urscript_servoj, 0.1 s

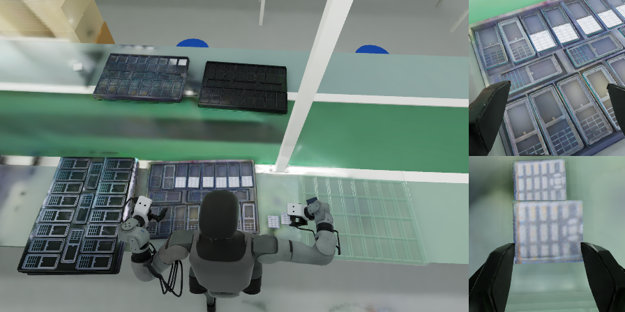R joints -3 -81 9 11 22 -20 75, 177 -275 56, 0 48 -88, 100 -4 -2, 51. L joints 15 40 77 -51 -14 77 -85, 154 282 168, 76 -29 -59, -35 -94 0, 82. Camera -168 -34 1167, 50 2 -87, 7 -100 2
servoj([-0.0554, -1.4202, 0.1553, 0.1899, 0.3793, -0.3542, 1.3115]) # right
rq_move(96) # right
servoj([0.2636, 0.6966, 1.3388, -0.8959, -0.2441, 1.3524, -1.4884]) # left
rq_move(0) # left

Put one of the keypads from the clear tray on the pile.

servoj([-0.0609, -1.4097, 0.1736, 0.1753, 0.3507, -0.3833, 1.3179]) # right
rq_move(114) # right
